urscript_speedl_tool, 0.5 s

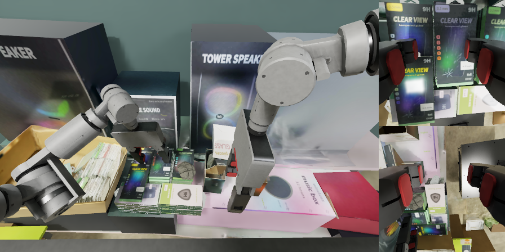R 160 544 275, 0 100 0, -12 0 -99, 106. L -166 692 506, 12 97 21, 99 -10 -8, 106. Base. Camera 803, 1 67 74, 100 -2 0

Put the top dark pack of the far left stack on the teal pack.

speedl(in_tool([0.000, 0.000, 0.000, 0.00, 0.00, 0.00]), a=5) # right
rq_move(0) # right
speedl(in_tool([-0.050, 0.004, -0.014, -0.01, -0.15, -0.02]), a=5) # left
rq_move(0) # left
set_base([0.000, 0.000, 0.000])
